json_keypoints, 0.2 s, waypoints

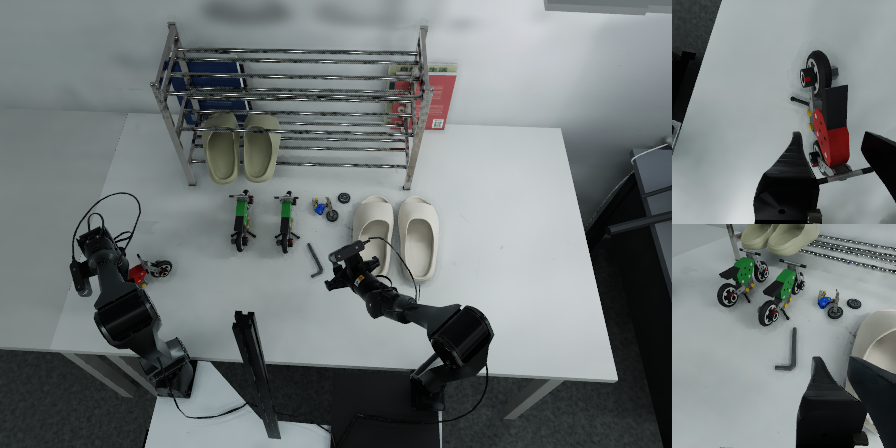R 272 -81 118, 71 44 -55, 53 -85 1, 27. L 204 456 107, 9 9 -99, 88 46 12, 60. Camera -349 -123 1351, 51 4 -86, 6 -100 -1
{"right": {"points": [186.6, -133.8, 184.2, 259.6, -61.4, 118.1, 284.4, -101.3, 118.5]}, "left": {"points": [192.6, 445.1, 226.0, 238.9, 474.2, 112.0, 168.4, 437.5, 102.1]}}

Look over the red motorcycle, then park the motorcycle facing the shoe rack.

{"right": {"points": [186.5, -133.6, 184.5, 259.5, -61.2, 118.3, 284.3, -101.0, 118.7]}, "left": {"points": [191.6, 442.8, 229.9, 244.3, 450.7, 115.2, 164.8, 458.8, 107.3]}}
